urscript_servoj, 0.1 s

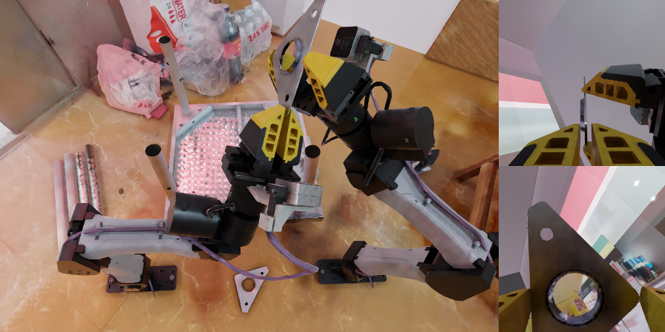R joints 47 66 81 33 -22 70, 148 -64 667, 15 70 70, 77 36 -52, 82. L joints -91 90 87 69 -32 97, 81 -46 638, 52 -35 78, 9 -88 -46, 8. Camera -145 4 900, 51 -2 -86, -4 -100 0
servoj([0.8160, 1.1475, 1.4214, 0.5798, -0.3838, 1.2238]) # right
rq_move(33) # right
servoj([-1.5867, 1.5741, 1.5234, 1.2006, -0.5548, 1.6959]) # left
rq_move(233) # left

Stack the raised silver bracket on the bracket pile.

servoj([0.8160, 1.1475, 1.4213, 0.5809, -0.3838, 1.2239]) # right
rq_move(144) # right
servoj([-1.5848, 1.5783, 1.5271, 1.2071, -0.5485, 1.6946]) # left
rq_move(181) # left
